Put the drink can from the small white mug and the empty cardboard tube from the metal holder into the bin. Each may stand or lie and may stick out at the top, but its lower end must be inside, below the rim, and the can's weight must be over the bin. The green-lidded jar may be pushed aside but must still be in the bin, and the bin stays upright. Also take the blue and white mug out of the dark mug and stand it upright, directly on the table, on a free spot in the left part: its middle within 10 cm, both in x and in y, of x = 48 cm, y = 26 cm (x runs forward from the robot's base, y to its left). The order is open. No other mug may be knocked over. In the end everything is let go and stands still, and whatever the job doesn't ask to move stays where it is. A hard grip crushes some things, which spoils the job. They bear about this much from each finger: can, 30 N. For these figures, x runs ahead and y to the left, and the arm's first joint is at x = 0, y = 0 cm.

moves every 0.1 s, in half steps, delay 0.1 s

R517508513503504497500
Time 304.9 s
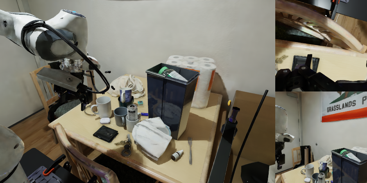C529 R433595390480598503406480528087e389499287

R534514527504508493500
R554524541507512490500
R571532550508516488500
R575534550508518488500
R579536551508518486500
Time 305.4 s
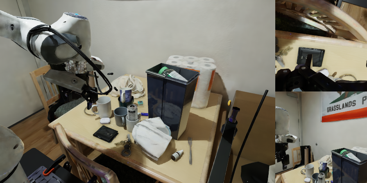C529 R439598396484598508407483532087e391497291

R582534554506520485500
R584532554507520483500
R587532557507520483500
R589532558507520483500
R587532557507518483500
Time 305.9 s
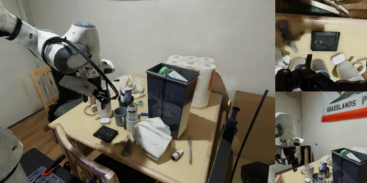C529 R452604406494598517410488542087e396492303

R589532558507518483500
R589534560507518483500
R587534559507520483500
R589534560507520483500
R588534562509518484500
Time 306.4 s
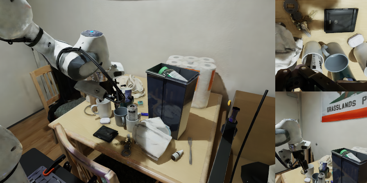C529 R466610416506597523414493551087e403490317

R586534561509518484500
R562524546506514487500
R556522542503512489500
R553518541505512489500
R551514538505510489500
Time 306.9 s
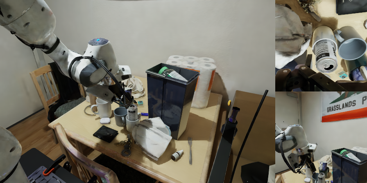C529 R478615424516595527419497558087e410490330

R546514535505510491500
R541512529504508493500
R530508524504506495500
R527504521504506495500
R524502518504504495500
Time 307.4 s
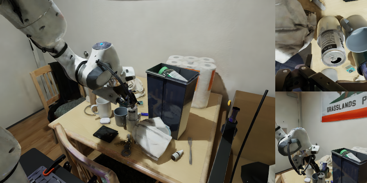C529 R484618429521594529422498562087e414491337

R524502518504504495500
R524504518504504495500
R524504518504506495500
R523504515502504494500
R517500511
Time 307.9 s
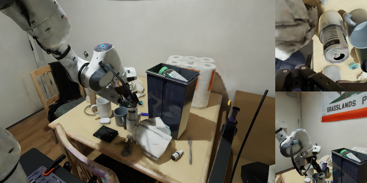C529 R486619431523593530423499564087e415492340

R514498508
R511496505
R511496505
R510496503
R508496502
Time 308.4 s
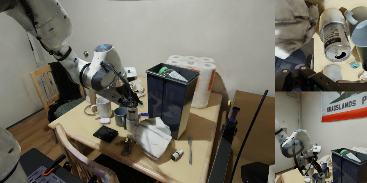C529 R488620432525592529423500564087e416493342

R506498502
hold
hold
hold
hold
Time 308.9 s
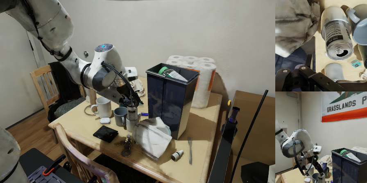C529 R489619432525592530424500565087e417493342

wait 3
R502518507
R504536514
R506550521
R510556524
R510552524
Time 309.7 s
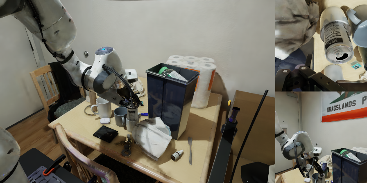C529 R489623434526592530423501564087e418494345

R510544522
R509534517
R507520512
R505514510
R503512509
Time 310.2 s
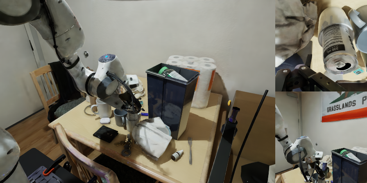C529 R490631437526592529423501564087e422498352

R503514509
R503516509
R504518507
R503512505
R503508505
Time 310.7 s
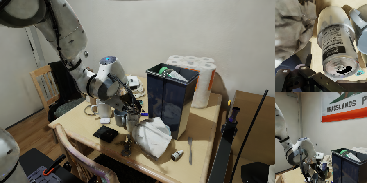C529 R490633438526592530423501564087e424499355

hold
hold
hold
hold
hold
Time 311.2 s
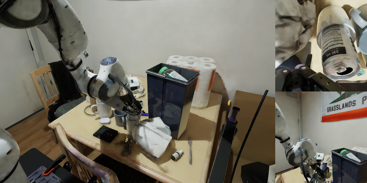C529 R491634439526592530424500565087e424499356

hold
hold
hold
hold
hold
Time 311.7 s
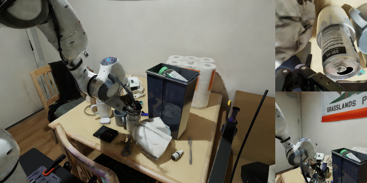C529 R491634439525592530424500565087e424499356

hold
hold
R498500499502500501470
R498500499502502501470
R499500498500500500473
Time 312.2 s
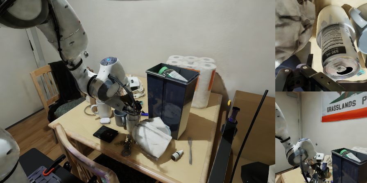C529 R491634439525592530424500565080e424499356

R501500496500500500483
R501500496500500500492
R501500496
R499500496
hold
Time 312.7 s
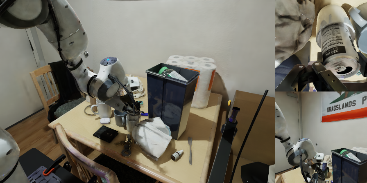C529 R491634439525592530424500565058e424499355

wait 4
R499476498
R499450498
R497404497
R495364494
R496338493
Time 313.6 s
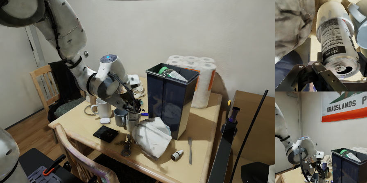C529 R491629439526591531424500564058e423498352

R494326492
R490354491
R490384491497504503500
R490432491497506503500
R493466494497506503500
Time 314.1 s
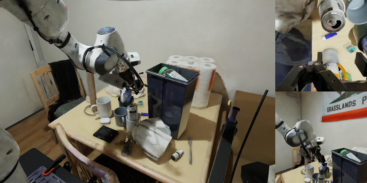C529 R491603439526591532422500563058e413491337

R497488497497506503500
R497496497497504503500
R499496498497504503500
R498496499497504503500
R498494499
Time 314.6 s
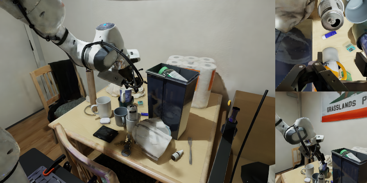C529 R491601438525592531423499564058e412491335

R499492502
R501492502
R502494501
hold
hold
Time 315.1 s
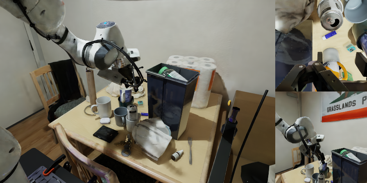C529 R491600439525592530424499565058e412491335

hold
hold
R498520499500500500511
R498540499500500500511
R498570499500500500526
R499594502501500498517
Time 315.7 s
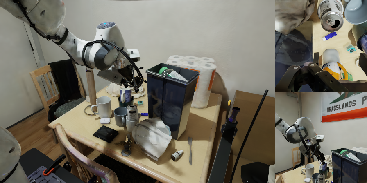C529 R490602438524592530424499565069e413491336

R503594505501500496515
R506602508503500497508
R506600508
R506588508
R506580508
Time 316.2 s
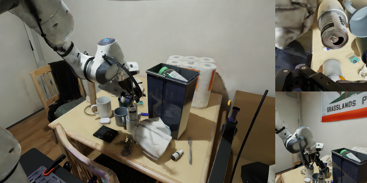C529 R490617437525593529424501565087e417493344

R506570508
R506560508
R505554506
R505546506
R505534506
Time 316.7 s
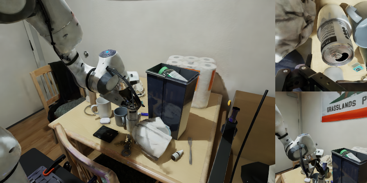C529 R490628438525593528424500565087e421496351

R505530504
R507528504
R508528502
R508530502
R508532502
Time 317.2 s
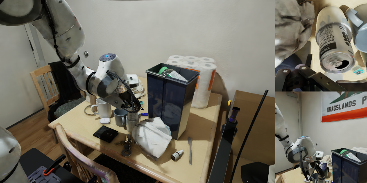C529 R490631438525593528424500565087e422498353

R510528503
R510522503
R510516503
R510512503
R510512503
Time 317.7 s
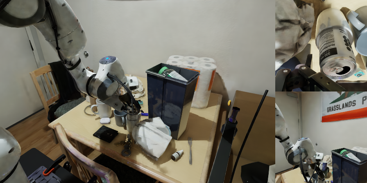C529 R489634438525593529424500565087e423499355

R508512500
R506510500
R502506501
hold
hold
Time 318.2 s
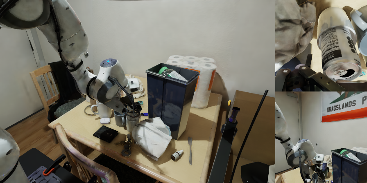C529 R491635438526592530424500565087e425500356

R499496502
R500496500
R500496500
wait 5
R499498498498500501470
R499498498498500501470
R499498498498500501473
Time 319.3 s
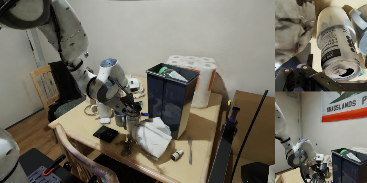C529 R491635438526592531424500565079e425500356

R499498498498500501483
R499498498498500501493
hold
hold
hold
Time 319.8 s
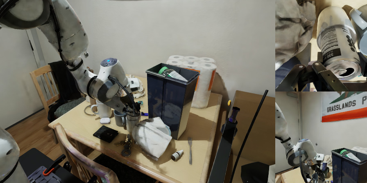C529 R491635438525592530424500565058e425500356

hold
hold
hold
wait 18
R498476499
R498450499
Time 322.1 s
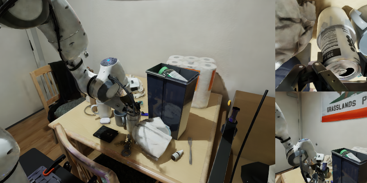C529 R491635438525592530424500565058e424499355

R498406499
R496370499
R496350499
R496342499
R494368498
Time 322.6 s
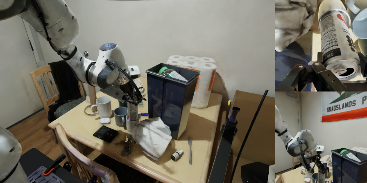C529 R491617438525592529424500565058e418494346

R496398499
R496444501
R498478506
R502498509
R501506511
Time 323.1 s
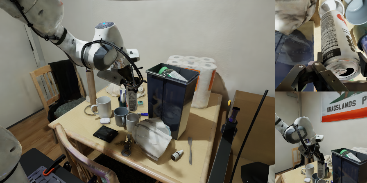C529 R490600437525592530424500565058e412491334

R503506511
R503506511
R503506511
R505504510
R506504508
R507502506
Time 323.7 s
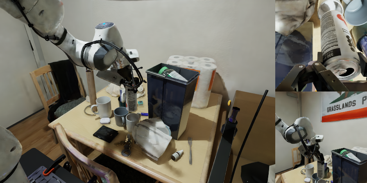C529 R490601438525592530424500565058e412491334

R505500506
R503500503
hold
hold
hold
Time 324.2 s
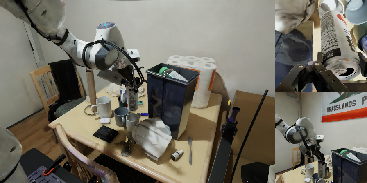C529 R491601438525592529424500565058e412491335

hold
R503476490
R508454481
R517414465
R519380449
R523356438
R523346430
R522346427
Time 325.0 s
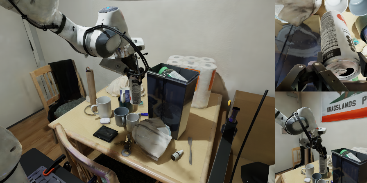C529 R496585434526592529425500567058e409490328

R522350427
R523354432
R524358434501494498500
R534362441
R543364448500496500500
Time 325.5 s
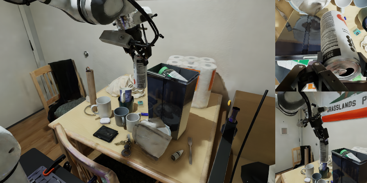C529 R502557422526592530426499567058e404490316

R572382469498500499500
R597400491499502502500
R606438517499504502500
R609472539499504502500
R607496553497504503500
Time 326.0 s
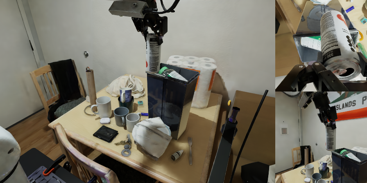C529 R515536415528591530429499570058e406490317

R580504547
R575504543497500503500
R566500538499500502500
R561496533
R554496529501498502500
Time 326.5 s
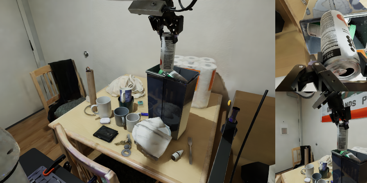C529 R530537421529592526433500574058e416491331

R547498524
R535498521
R530500519501496502500
R524500518
R523500515
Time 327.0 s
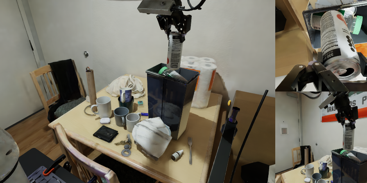C529 R537536424530592526434500575058e421493338

R521500515501496502500
R521500515
R521500515
R517500513
R512500510504496501500
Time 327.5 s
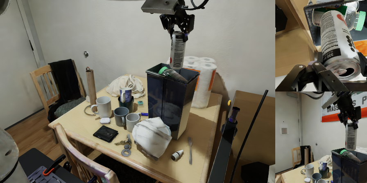C529 R540536426530592525435501576058e423494341

R508500509504494501500
R504500507503494503500
R502500507503494503500
R503500505503494503500
R503502505
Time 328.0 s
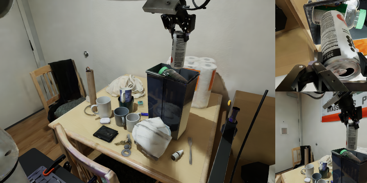C529 R541536427530592525435500576058e424495342

hold
hold
hold
hold
hold
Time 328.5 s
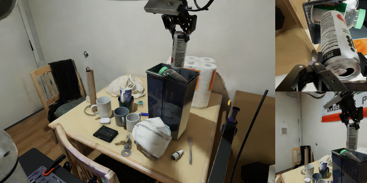C529 R542537427528592527433499575058e425495343

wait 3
R515508506
R531516515
R554528529
R572536538
R574536539
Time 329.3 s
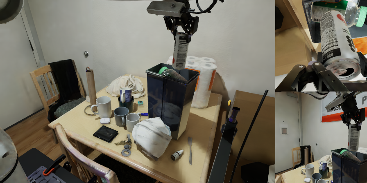C529 R545538429528592527433498574058e428497346

R578542540
R575544541
R559534532
R543536523
R529538515
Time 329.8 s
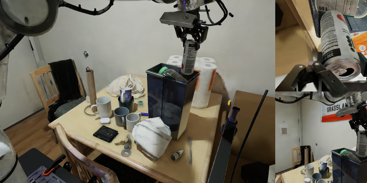C529 R557548435527592527434498575058e437504355

R517526511
R514524508
R514522508
R512524508
R510526507
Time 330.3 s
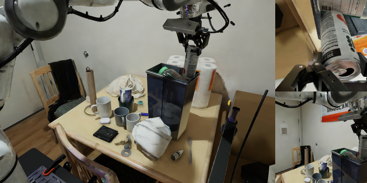C529 R560553436527593526433498575058e440507357

R509526505501500498500
R505526504
R505526504
R505526506
R505522506
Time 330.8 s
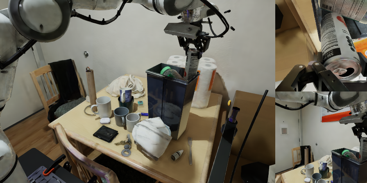C529 R561557436526593525433499575058e441508358

R503516505
R501512504
R499508504
R499508502
R499508502
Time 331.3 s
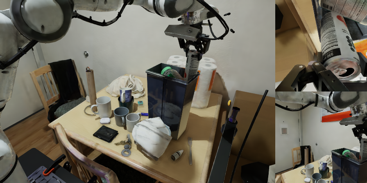C529 R562559436526593525433499575058e441509358

R498506501
R496504499
R493502496
R493502496
R493502496
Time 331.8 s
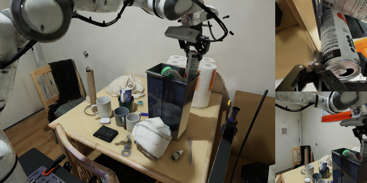C529 R562559437528592527433499575058e441509358

R493502496
R494502498
R494502498
R496502499
hold
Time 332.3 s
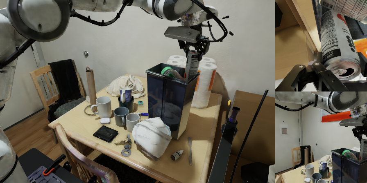C529 R562559437528592527433499575058e441508358

hold
hold
R498502501499500502530
R498502501499500502530
R498500499499500502527
R504490499500502500518
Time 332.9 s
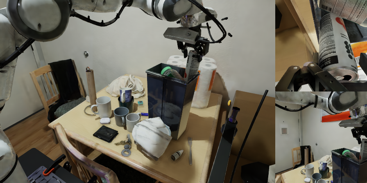C529 R561561437527593526433498574073e440508358

R509486498501502498509
R509484498
R509486498
R506490500
R504494499
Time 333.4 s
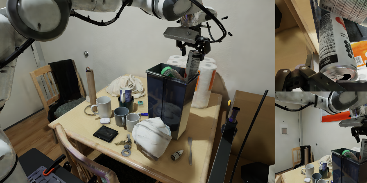C529 R561560437527593526433499574087e440508358

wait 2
R504504499
R504504501
R504504501
R501504502
R501504502
R501504502
R501502502
hold
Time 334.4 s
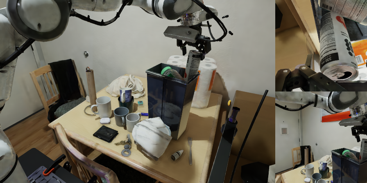C529 R561559436527593526434498575087e440508358

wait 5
R491484489
R477466479
R446440463
R417416450500500500500
R392434470
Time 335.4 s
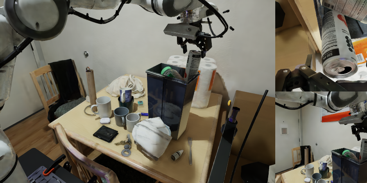C529 R561555435529592525434500575087e439506356

R376464494
R372498516
R400516514
R410526521
R415526525
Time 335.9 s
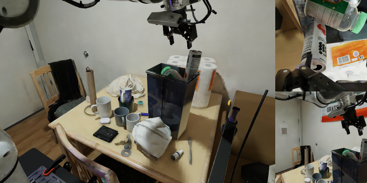C529 R544547437528593524434501575087e429499350

R409526531
R424518523
R420516524
R417516525
R407518531
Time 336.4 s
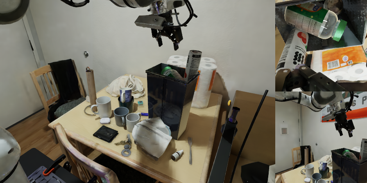C529 R532551444528593524434501575087e424497349

R425516521
R422518523
R420518524
R412520530
R425516521
